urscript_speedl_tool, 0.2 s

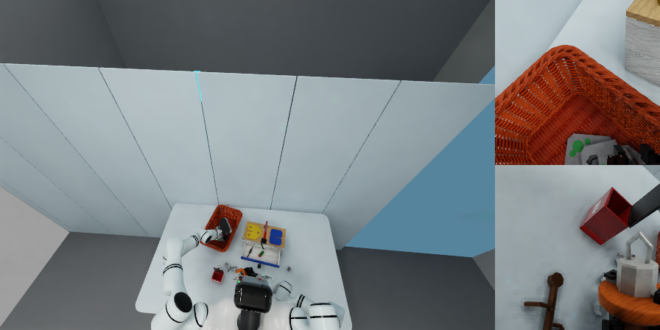R 9 1283 316, -55 74 39, -10 -52 85, 30. L -118 1279 562, 28 87 41, 46 25 -85, 25. Camera 1340, 1 73 68, 100 -2 0

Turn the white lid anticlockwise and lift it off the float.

speedl(in_tool([0.000, 0.000, 0.000, 0.00, 0.00, 0.00]), a=5) # right
rq_move(253) # right
speedl(in_tool([0.026, 0.002, -0.215, -0.03, 0.01, -0.03]), a=5) # left
rq_move(147) # left
